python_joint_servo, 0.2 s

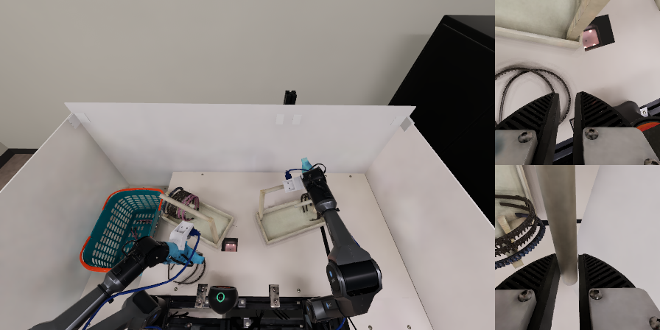R joints 9 91 -85 -24 58 -84, 429 -295 241, 57 -25 -78, 82 28 50, 17. L joints -35 56 -40 -9 58 -14, 158 148 134, 23 -31 -92, -33 -92 23, 14. Camera -61 -38 923, 64 0 -77, 1 -100 1
right.servo_j([0.162, 1.580, -1.477, -0.417, 1.007, -1.468])
right.gripper.move(0.017)
left.servo_j([-0.619, 0.978, -0.693, -0.148, 1.007, -0.237])
left.gripper.move(0.014)

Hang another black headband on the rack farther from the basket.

right.gripper.move(0.000)
left.servo_j([-0.588, 1.083, -0.656, -0.145, 1.014, -0.218])
left.gripper.move(0.015)
